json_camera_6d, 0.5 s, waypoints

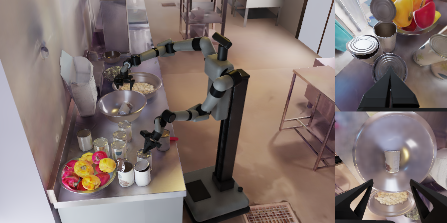R -294 -157 2073, -6 85 52, -98 -14 12, 89. L -130 227 1719, -57 82 -3, -65 -43 63, 0. Camera 1280, 0 -83 -56
{"right": {"position": [-0.294, -0.157, 2.073], "rotation": [-0.181, 0.505, -0.844, -0.982, -0.144, 0.124], "gripper": 0.089}, "left": {"position": [-0.130, 0.227, 1.719], "rotation": [-0.504, -0.379, -0.776, -0.647, -0.429, 0.630], "gripper": 0.000}}

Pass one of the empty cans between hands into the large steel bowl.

{"right": {"position": [-0.294, -0.157, 2.073], "rotation": [-0.179, 0.506, -0.844, -0.982, -0.143, 0.123], "gripper": 0.090}, "left": {"position": [-0.113, 0.202, 1.723], "rotation": [-0.426, -0.481, -0.766, -0.643, -0.435, 0.631], "gripper": 0.085}}
